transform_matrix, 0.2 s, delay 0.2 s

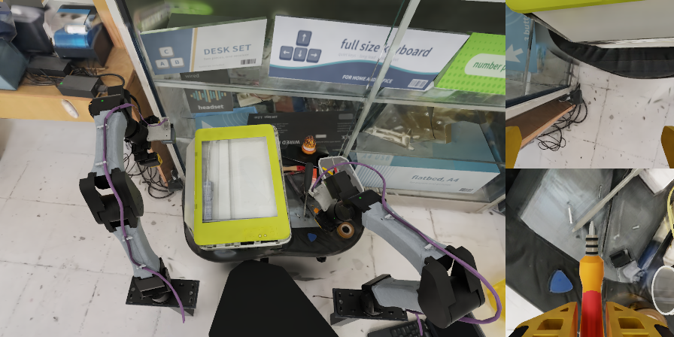R 235 -175 96, 25 20 -95, 66 -76 1, 15. L 401 358 211, 23 -33 -91, -97 -14 -20, 92. Camera -154 29 995, 53 3 -85, 5 -100 0
right matrix: 0.714 0.655 0.247 0.235 0.623 -0.755 0.203 -0.175 0.320 0.009 -0.948 0.096; gripper: 0.015
left matrix: 0.062 -0.971 0.232 0.401 -0.933 -0.139 -0.332 0.358 0.354 -0.196 -0.914 0.211; gripper: 0.092

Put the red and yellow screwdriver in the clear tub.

right matrix: 0.784 0.580 0.222 0.287 0.555 -0.815 0.169 -0.203 0.279 -0.009 -0.960 0.129; gripper: 0.000
left matrix: 0.062 -0.971 0.232 0.401 -0.933 -0.139 -0.332 0.358 0.354 -0.196 -0.914 0.212; gripper: 0.093
